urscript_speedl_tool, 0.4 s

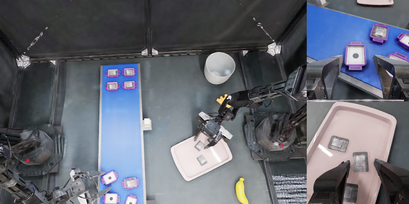R 191 1002 238, -48 69 -54, -73 3 68, 40. L -179 971 88, 77 51 40, 46 -1 -89, 52. Camera 1019, 0 92 39, 100 0 0

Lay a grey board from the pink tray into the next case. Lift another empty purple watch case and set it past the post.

speedl(in_tool([0.003, 0.005, -0.001, -0.01, 0.01, 0.00]), a=5) # right
rq_move(89) # right
speedl(in_tool([-0.003, 0.002, 0.002, 0.00, 0.00, 0.00]), a=5) # left
rq_move(40) # left
